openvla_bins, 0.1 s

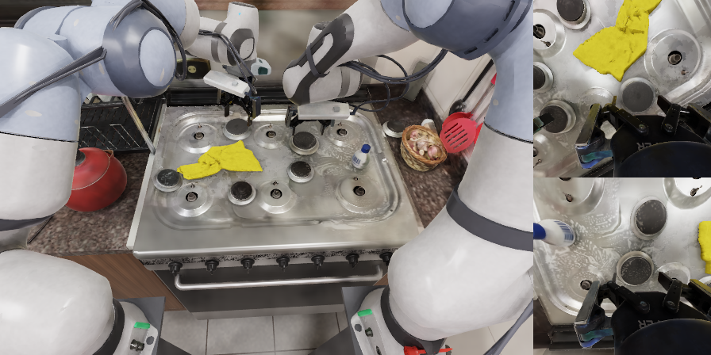R 130 -141 935, -4 60 80, -100 3 -7, 88. L -96 -190 971, -11 74 67, -86 -40 30, 88. Camera 719, 3 -59 -80

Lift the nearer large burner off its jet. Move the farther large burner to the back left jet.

128 127 128 128 128 128 255 128 128 128 128 128 128 255
